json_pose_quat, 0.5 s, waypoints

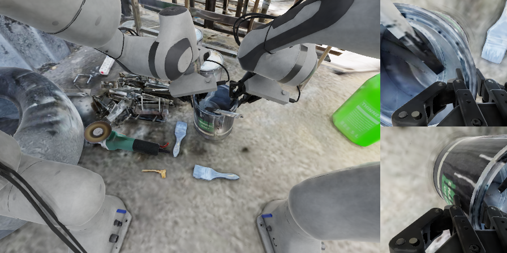R 391 -153 162, 5 32 -95, 8 94 32, 27. L 388 2 158, 2 -17 -99, -8 98 -17, 20. Camera -97 4 701, 57 2 -82, 3 -100 -1
{"right": {"position": [0.391, -0.153, 0.162], "rotation": [0.017, 0.042, 0.986, 0.161], "gripper": 0.027}, "left": {"position": [0.388, 0.002, 0.158], "rotation": [0.007, -0.041, 0.996, -0.084], "gripper": 0.020}}

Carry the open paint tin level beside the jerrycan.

{"right": {"position": [0.379, -0.236, 0.231], "rotation": [0.042, 0.068, 0.983, 0.163], "gripper": 0.000}, "left": {"position": [0.379, -0.091, 0.228], "rotation": [-0.003, -0.040, 0.996, -0.084], "gripper": 0.000}}
